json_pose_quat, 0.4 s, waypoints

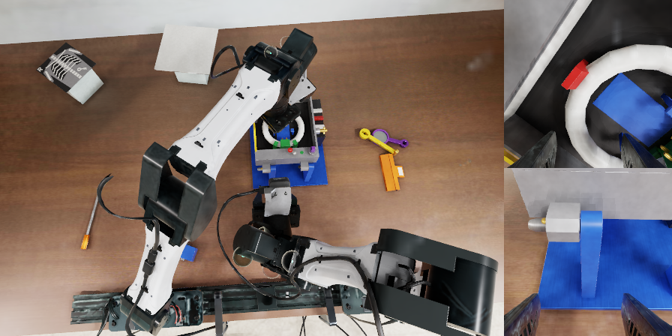R 245 -20 59, 89 1 -46, 0 -100 -2, 50. L 403 -32 124, 18 -4 -98, -80 -59 -12, 41. Camera 61 30 791, 31 -1 -95, -7 -100 -1
{"right": {"position": [0.245, -0.020, 0.059], "rotation": [0.006, -0.855, 0.005, -0.518], "gripper": 0.050}, "left": {"position": [0.403, -0.032, 0.124], "rotation": [0.024, -0.887, 0.452, -0.086], "gripper": 0.041}}

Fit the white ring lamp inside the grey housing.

{"right": {"position": [0.249, -0.020, 0.062], "rotation": [0.000, -0.853, 0.008, -0.522]}, "left": {"position": [0.405, -0.032, 0.151], "rotation": [0.029, -0.889, 0.444, -0.112], "gripper": 0.042}}
